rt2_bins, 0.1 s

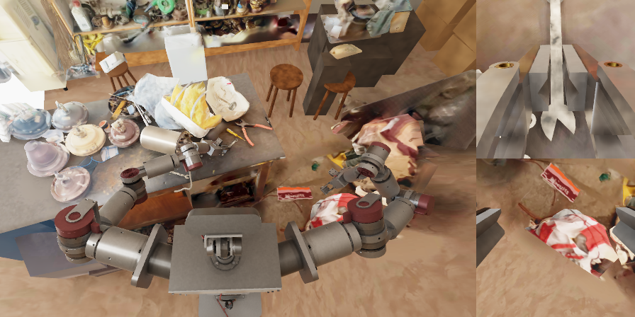R 310 -474 137, 29 -2 -96, 62 -76 21, 82. L 583 3 14, 46 -46 -76, -68 -73 3, 9. Camera -152 -17 1213, 48 -3 -87, -3 -100 2

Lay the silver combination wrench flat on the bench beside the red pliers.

0 128 128 128 128 128 128 3 128 126 129 128 128 127 255
